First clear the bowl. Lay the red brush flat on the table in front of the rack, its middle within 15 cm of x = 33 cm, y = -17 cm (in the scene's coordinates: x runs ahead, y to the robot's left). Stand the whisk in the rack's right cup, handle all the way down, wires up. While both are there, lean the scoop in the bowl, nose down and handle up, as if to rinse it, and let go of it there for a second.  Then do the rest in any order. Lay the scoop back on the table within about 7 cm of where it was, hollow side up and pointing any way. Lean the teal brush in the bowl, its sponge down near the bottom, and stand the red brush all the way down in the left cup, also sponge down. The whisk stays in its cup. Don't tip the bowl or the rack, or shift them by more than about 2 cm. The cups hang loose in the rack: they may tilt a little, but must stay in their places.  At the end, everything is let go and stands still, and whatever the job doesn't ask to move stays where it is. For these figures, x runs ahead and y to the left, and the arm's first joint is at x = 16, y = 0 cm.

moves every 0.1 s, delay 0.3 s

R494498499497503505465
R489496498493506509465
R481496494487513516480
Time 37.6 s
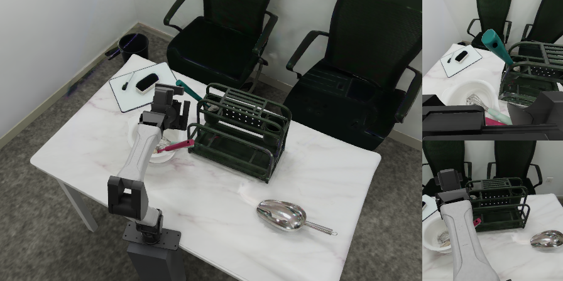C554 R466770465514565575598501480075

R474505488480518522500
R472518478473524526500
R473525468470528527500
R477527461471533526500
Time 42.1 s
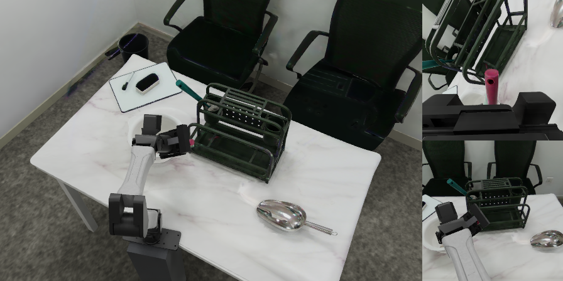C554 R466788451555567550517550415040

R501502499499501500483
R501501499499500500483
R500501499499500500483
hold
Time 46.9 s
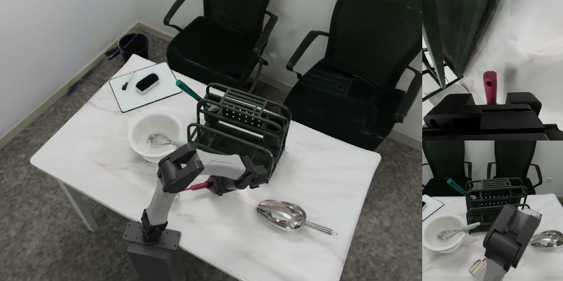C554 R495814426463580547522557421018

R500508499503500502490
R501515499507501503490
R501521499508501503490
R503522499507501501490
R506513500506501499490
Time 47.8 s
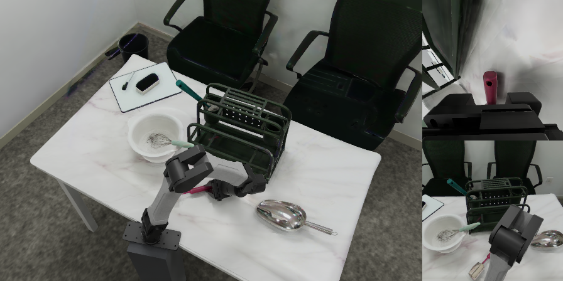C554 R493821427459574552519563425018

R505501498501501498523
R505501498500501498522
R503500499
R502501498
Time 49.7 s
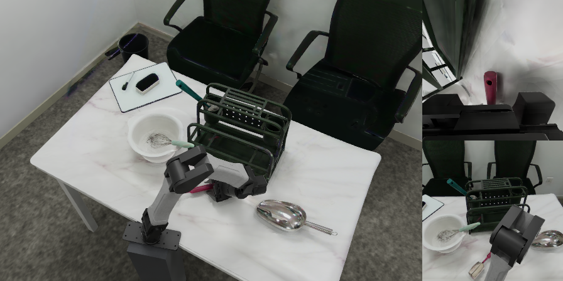C554 R496821425461575554519564426040

R490422506517505510506
R484414518521503507511
R482411526523501504506
R478412535523494497509
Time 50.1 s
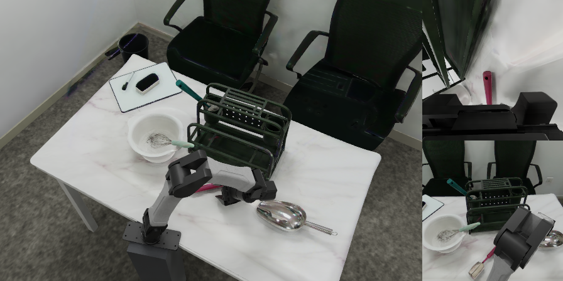C554 R503811420466573559517566427047

R475413540523488491500
R469418545521480484500
R466423544520476479500
R464434538517473476500
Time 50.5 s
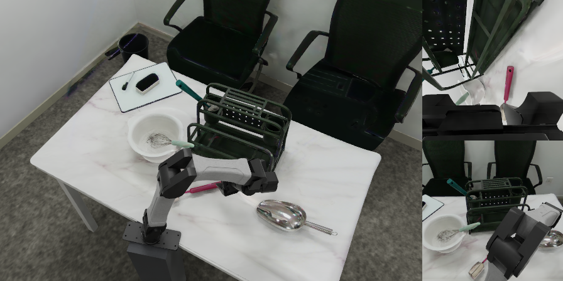C554 R502791427469566569525575439058

R462444532515471475500
R461456526511470475500
R461465520508469474500
R462474514504468472500
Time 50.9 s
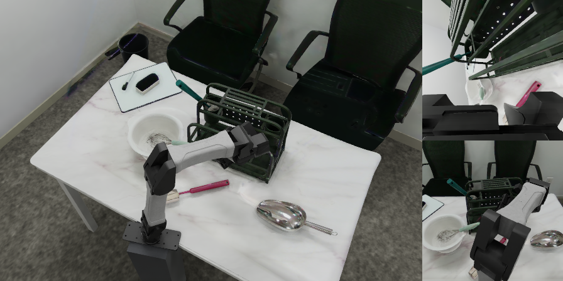C554 R494771442469564570565568466058

R464479509502468471500
R465485504500467470500
R466488501498467470500
R468494498496466470500
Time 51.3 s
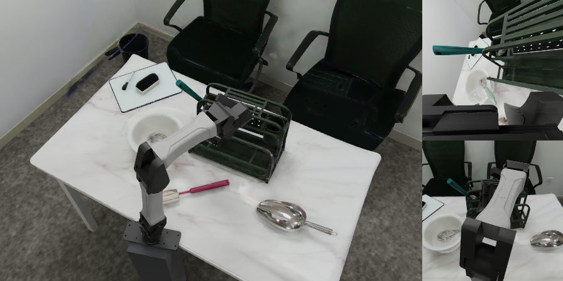C554 R487766450468569565587548492058

R469497496494466470500
R471502492491466471500
R473505491489466471500
R475512489485468472500
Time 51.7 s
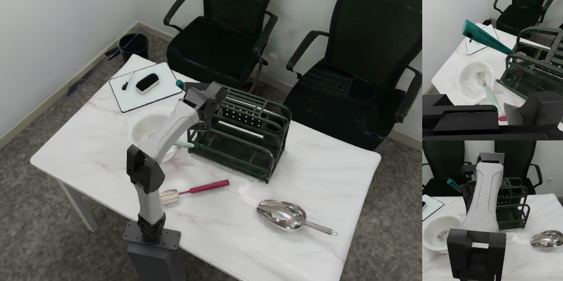C554 R478766454471580553595519524058

R477518488482469472500
R481523488480475475500
R486526489478479478500
R493524491481486482500
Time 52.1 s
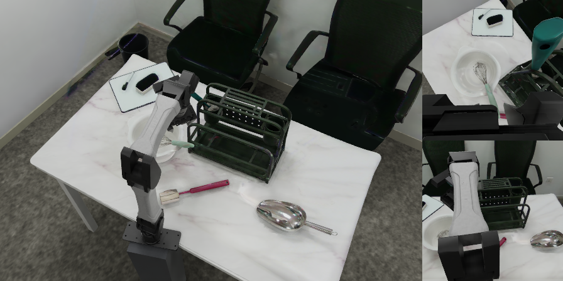C554 R469769457483591537584494554058

R496524491481490487500
R497518489485494492500
R497510490489495497500
R496506489491496500500
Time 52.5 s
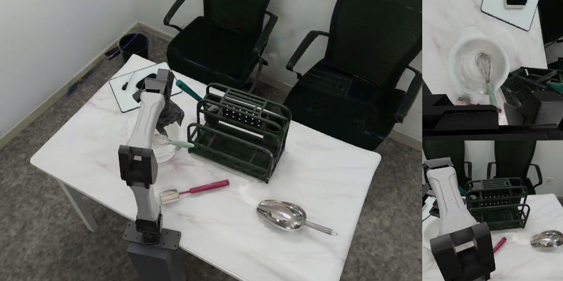C554 R465774458499597523571485569058

R494506489492496501500
R493506489492497502500
R492506489492497503500
R492506489492497503500
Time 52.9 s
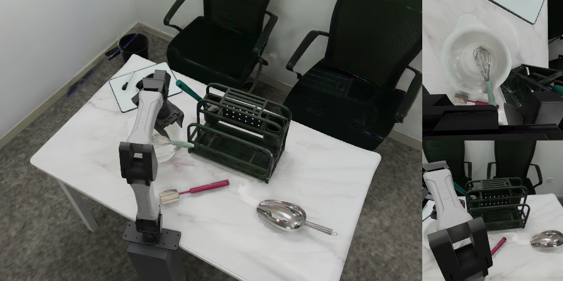C554 R467775458504598520570483570058

R493505490494497503500
R495502493496498502500
R496501496
R497500498
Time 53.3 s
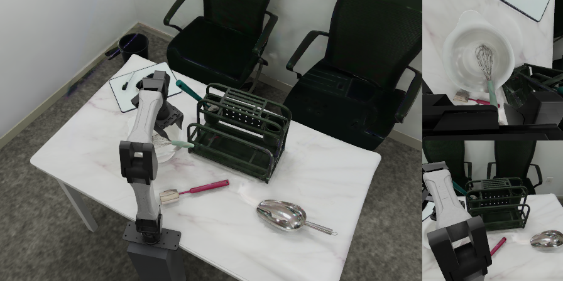C554 R466777456503599515568487572058

R497500500
R498500502
R498500502
R499500502
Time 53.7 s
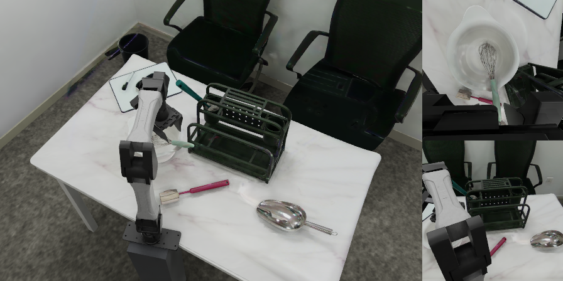C554 R465777455503599512567489573058

R499500502
hold
hold
hold
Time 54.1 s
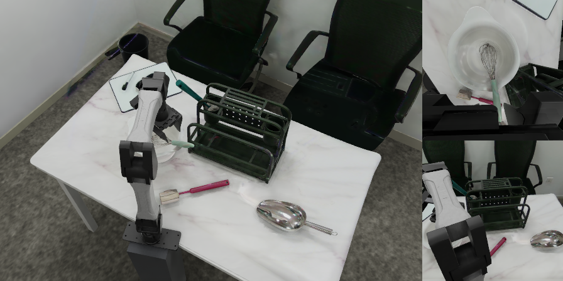C554 R465777455502599512567490573058

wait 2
R496510508496499498500
R491521515491497495500
R486535523485496491500
R486541527483496487500
R492540523485497485500
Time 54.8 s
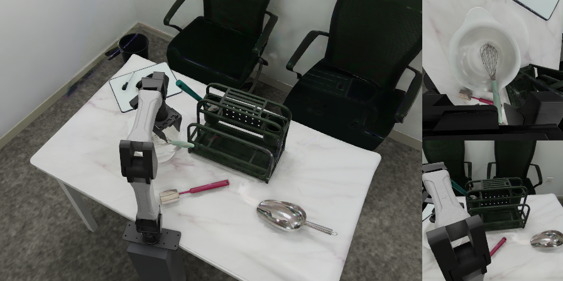C554 R461782457501600505564495577058

R498536518487498484500
R507530511493500487500
R512526509498501489500
R514521506502502492500
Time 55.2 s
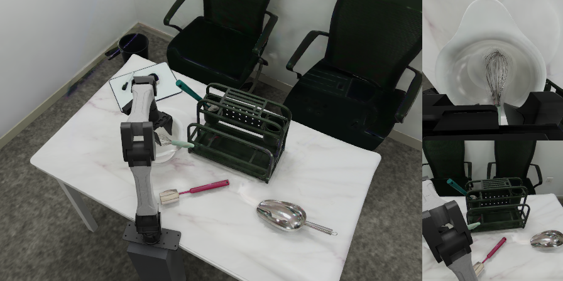C554 R455797464509599486558506581058

R514521504503502493500
R512516505503502495500
R510509507504503495500
R510504508505503496500
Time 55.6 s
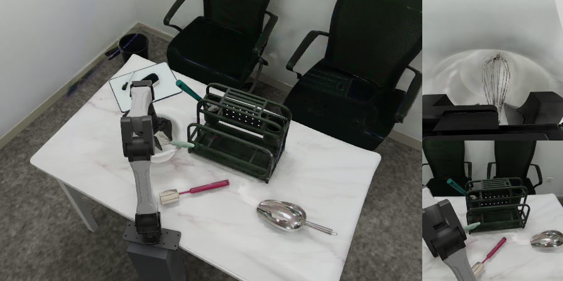C554 R456805463515597481557507582058

R510503506504502496500
R510503505503502496500
R509502504503502496500
R508500504502502496460
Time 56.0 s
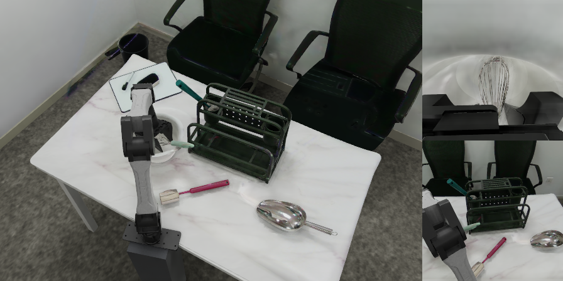C554 R456807464515597482557506582058

R506500502502502497460
R505500501501502498460
R504500500500501499460
R503500500500501499460
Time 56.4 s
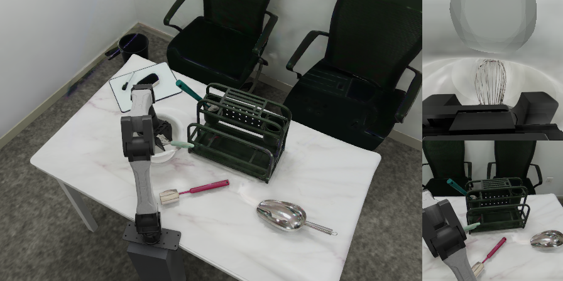C554 R457807465518597484558503582042

R502500500500500499460
hold
hold
hold
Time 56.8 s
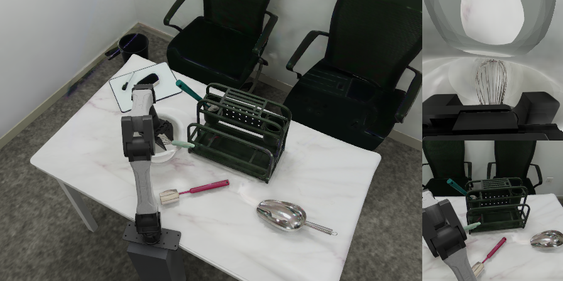C554 R458807465519597485559502581041

hold
R502493497
R505485495
R504475495501500502490
R503466497504500503490
R500452497508500505490
R495441497512498507490
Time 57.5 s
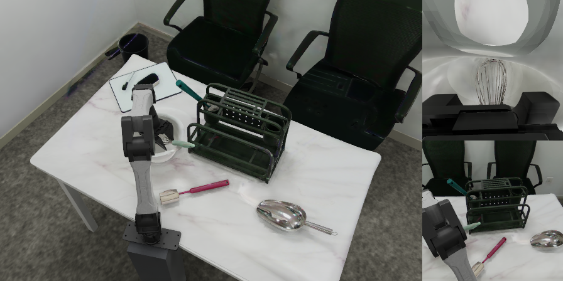C554 R459807465519597485559501581041

R491426495519498512490
R488416494523497516490
R486411493528498520490
R484411494531498523490
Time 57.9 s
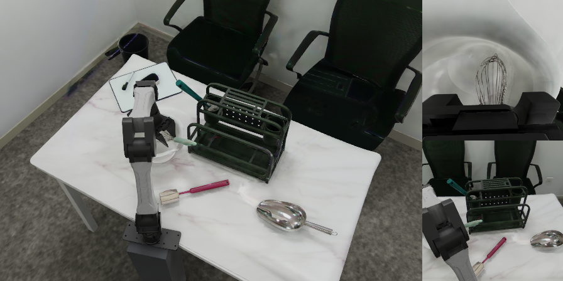C554 R460797466517598492561496579041

R484416493531498526490
R485420494531498528490
R488422496530498528490
R489422496530498528490
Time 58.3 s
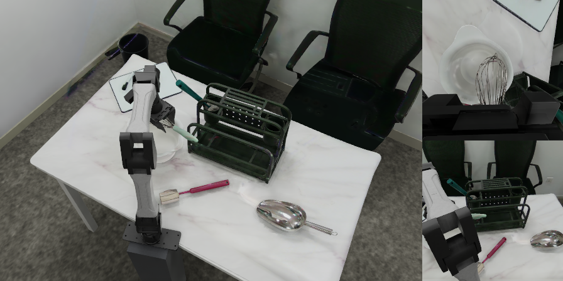C554 R461770466498596527567481572041

R493422497531499528490
R497422495531500527490
R507426498530502525490
R514429503529503524490
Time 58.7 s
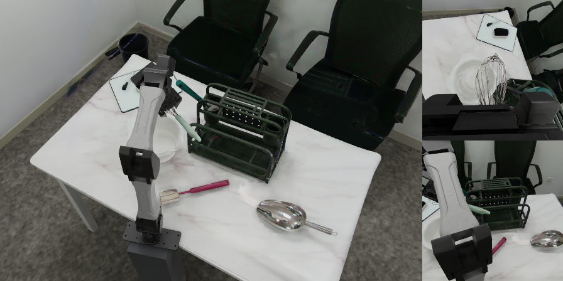C554 R465754468483584551576479561041

R523438509527504521490
R531450516524504520490
R537461521523502516490
R542460524525502512490
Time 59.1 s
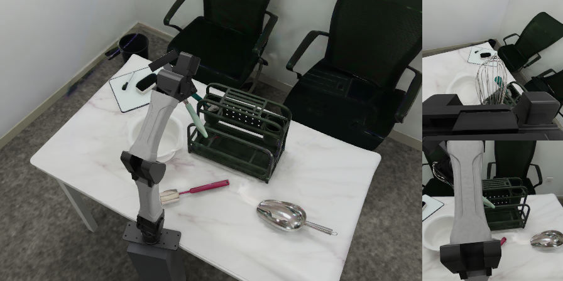C554 R477733469478561576587477544041

R546455523527501505490
R548448522530500499490
R551445520530500494490
R553446517529500491490
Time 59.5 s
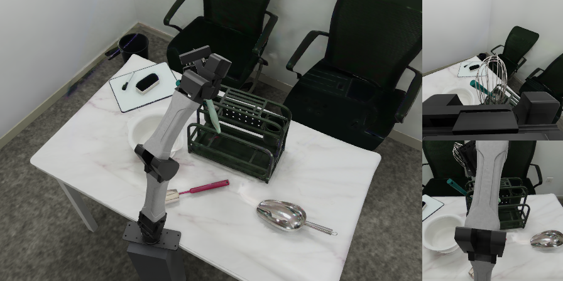C554 R500728475482543589595484527041

R556448516528501488490
R558450514527503487490
R556453511526504489490
R555458509524505491490
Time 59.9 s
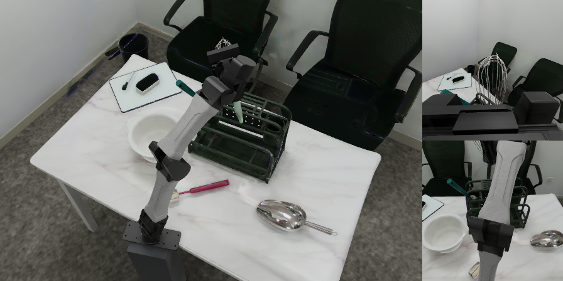C554 R522720479493523597596475512041

R551470507521506499490
R548479505519506505490
R540487502517507511490
R534492500515507514490
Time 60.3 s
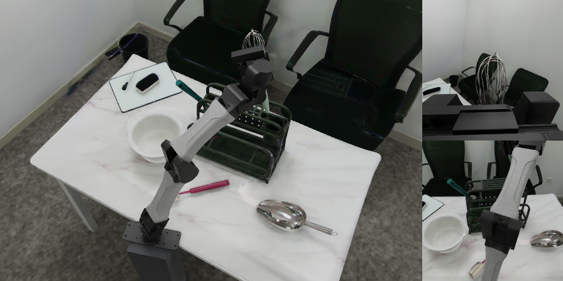C554 R541714481505505600595470497041

R523495500512506513490
R515495500510504509490
R505492501508501504490
R498487501506500500490
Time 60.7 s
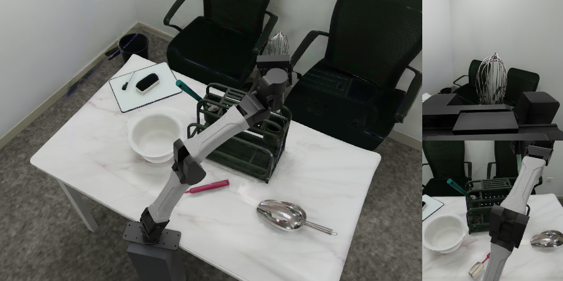C554 R555716481515495599598487485041

R494480500505499496490
R492478499504499495490
R492480499504499495490
R492481499503498495490
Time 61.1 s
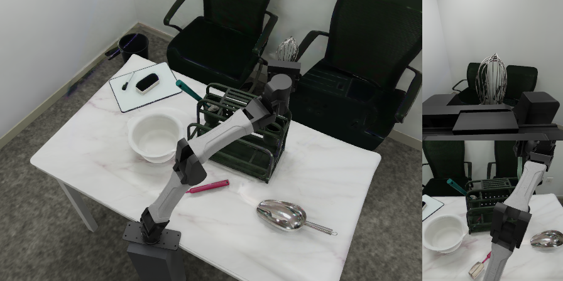C554 R558720481518493598598496482041

R492482499503499495490
R492485499502499496490
R492486498502499497490
R492488498501499497490
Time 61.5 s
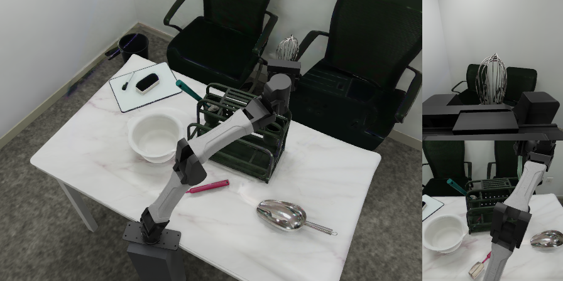C554 R558718481518491598598494482041

R493489498
R493490498
R493490497
R494491497
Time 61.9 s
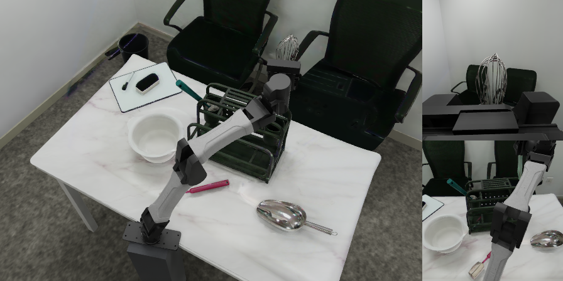C554 R558717481518490598598494482041

R495492498
R497496499
hold
R501505501
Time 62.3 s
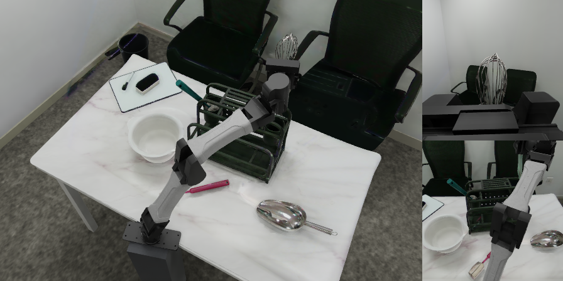C554 R557715481517489598598492482041

R502506501
R502506501
R501506501
R501506501
R501506501
R502506501
R501506501
R502514501
R502523502
R502535502
R501536502
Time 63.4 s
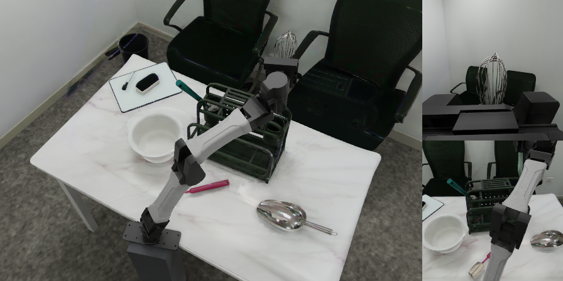C554 R556714480517489598598491482041

R500533501503499495490
R500528500504499493490
R499521499505500491490
R497518499506500490490
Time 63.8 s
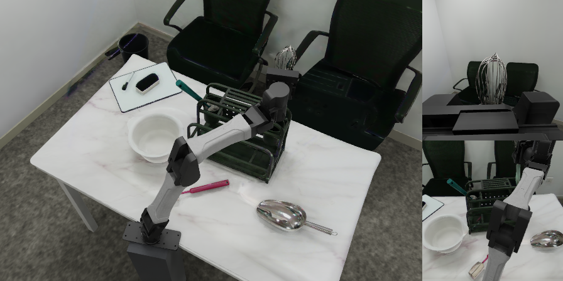C554 R557733481518496598598500482041

R497513500506499490490
R498510499506500490490
R498506500505500491490
R498506500505499492490
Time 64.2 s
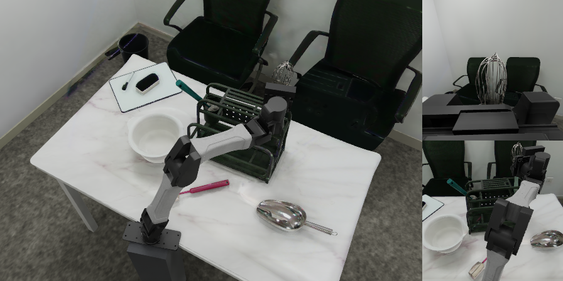C554 R557748481518495598598499482041

R499498499504500493490
R499492500504500493490
R499491500503499495490
R499493500503500495490
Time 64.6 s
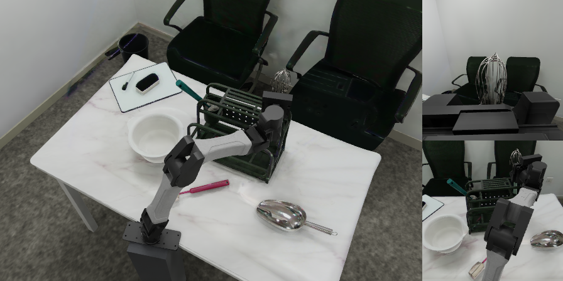C554 R557753481518493598598497482041

R499494500502500496514
R498495500502500497505
R499496499502500498500
R499497499
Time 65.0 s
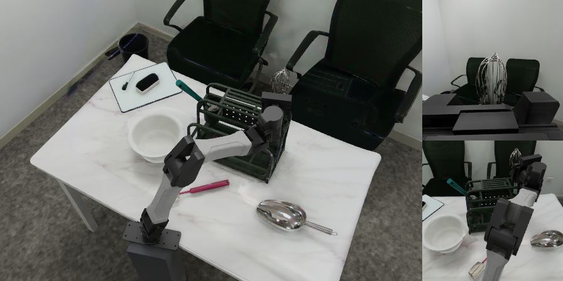C554 R557752481518492598598494482041

R499496499
R499496500
R499497500500500500513
R499499500500500500513
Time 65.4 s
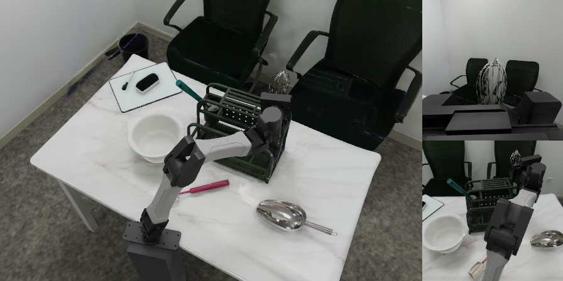C554 R557751481517490598598493482047

R500500500500500501507
R501503500
R501507501
R501507501
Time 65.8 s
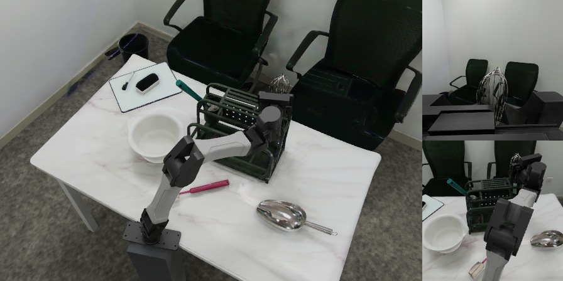C554 R556749481517488598598490482060

R501507501
R501507500
R501507500
R501507501
R501507501
R501507501
R502506500
R501506500
R501506501
R501506501
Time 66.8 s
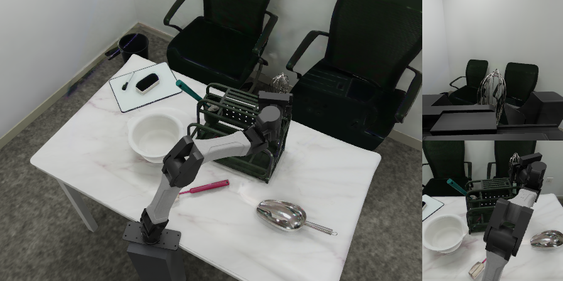C554 R556749481517488598598491482060

R501506500
R502505500
R501505501
R501504501
R501504501
R502503500
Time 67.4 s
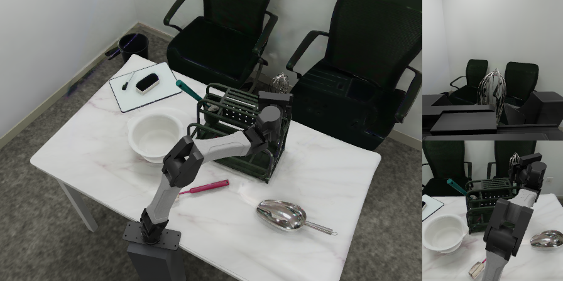C554 R556749481517489598598492482060

R502503500
R501503500
R501503501
R501503501
R501503501
R501502501
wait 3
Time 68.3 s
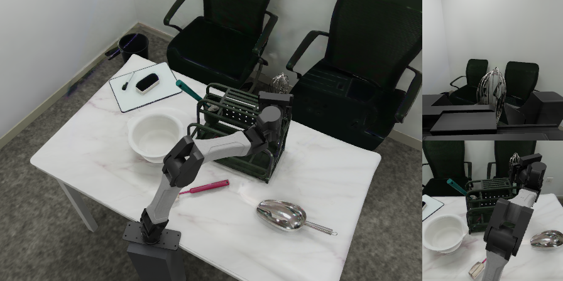C554 R557750481517489598598492482060

R497498487
R495497474
R494494461499498501500
R494476451501497499500
R498473442499495504500
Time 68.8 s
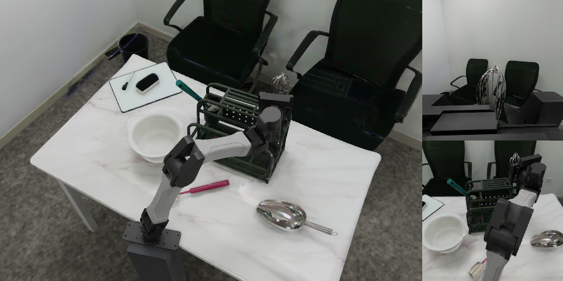C554 R557755480518492598598496482060

R499474440498492511500
R500482440497491522491
R503487440496492530491
R507500441497496536494
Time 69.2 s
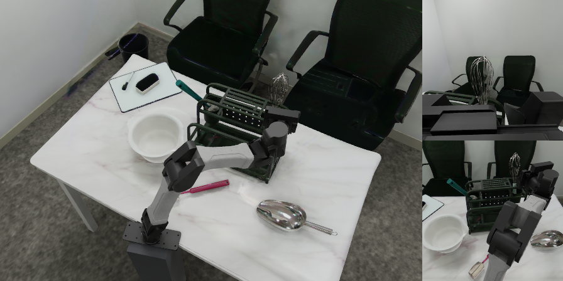C554 R561756462519496598598505481060

R510521443497499543500
R509538445498505548500
R509542446498509549500
R508537445498515545500
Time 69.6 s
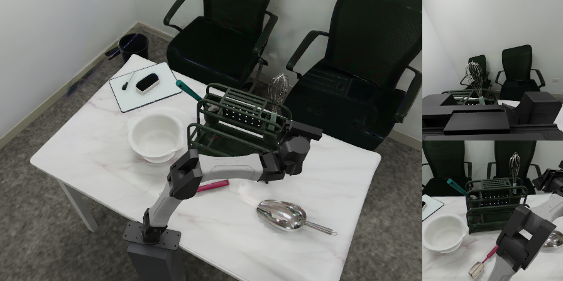C554 R568753442519503598593530481044

R509529443497518540500
R509528439493523536500
R512532435489527534500
R510540433485529532500
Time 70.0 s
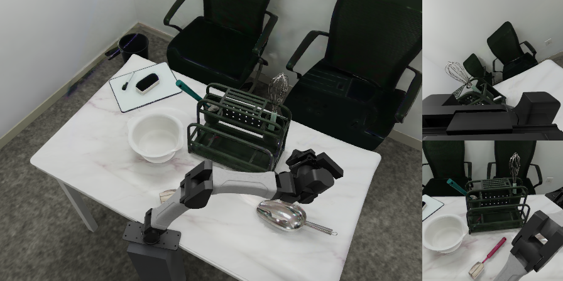C554 R572768423528517595566569468047

R508546431482529531500
R503552434480528530500
R500554437479527530500
R495552450482523528500
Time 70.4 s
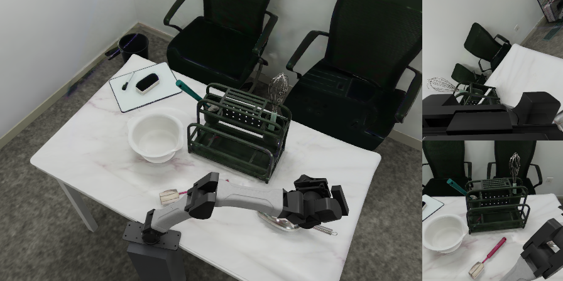C554 R576778402543538582529580447047

R494548460485519526500
R493537472489514521500
R495527480491511516500
R498512486493508509500
